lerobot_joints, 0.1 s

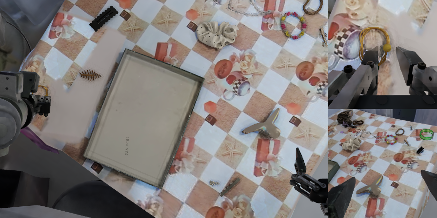R joints -130 61 72 136 39 -21 -17, 303 -334 234, 79 21 -57, 26 -96 1, 88. L joints 78 -34 -4 -122 -86 32 -55, 308 288 26, 38 5 -93, 12 -99 0, 25. Camera 145 -57 1107, 19 4 -98, 23 -97 0
{"right_j1.pos": -130.2, "right_j2.pos": 61.5, "right_j3.pos": 71.5, "right_j4.pos": 136.2, "right_j5.pos": 38.8, "right_j6.pos": -21.1, "right_j7.pos": -17.4, "right_grip.pos": 100, "left_j1.pos": 77.6, "left_j2.pos": -34.3, "left_j3.pos": -4.1, "left_j4.pos": -121.7, "left_j5.pos": -86.2, "left_j6.pos": 31.8, "left_j7.pos": -55.4, "left_grip.pos": 28}

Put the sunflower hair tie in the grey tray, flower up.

{"right_j1.pos": -130.6, "right_j2.pos": 61.1, "right_j3.pos": 71.5, "right_j4.pos": 136.2, "right_j5.pos": 39.3, "right_j6.pos": -20.6, "right_j7.pos": -16.9, "right_grip.pos": 100, "left_j1.pos": 76.5, "left_j2.pos": -35.1, "left_j3.pos": -2.8, "left_j4.pos": -120.4, "left_j5.pos": -85.7, "left_j6.pos": 31.3, "left_j7.pos": -55.5, "left_grip.pos": 28}
